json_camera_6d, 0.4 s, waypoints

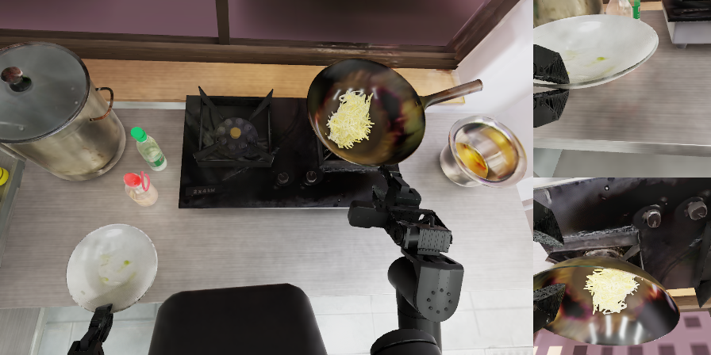R 293 2 815, -1 -44 90, 12 -89 -43, 44. L -428 354 845, -8 -47 88, -4 88 47, 6. Camera 1076, 8 -34 -94
{"right": {"position": [0.293, 0.002, 0.815], "rotation": [-0.993, -0.099, -0.061, 0.115, -0.893, -0.434], "gripper": 0.044}, "left": {"position": [-0.428, 0.354, 0.845], "rotation": [0.996, -0.006, 0.088, -0.037, 0.881, 0.471], "gripper": 0.006}}

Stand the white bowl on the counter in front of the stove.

{"right": {"position": [0.292, 0.002, 0.815], "rotation": [-0.994, -0.096, -0.061, 0.113, -0.893, -0.435], "gripper": 0.045}, "left": {"position": [-0.305, 0.336, 0.891], "rotation": [0.977, 0.190, -0.095, -0.124, 0.873, 0.472], "gripper": 0.000}}
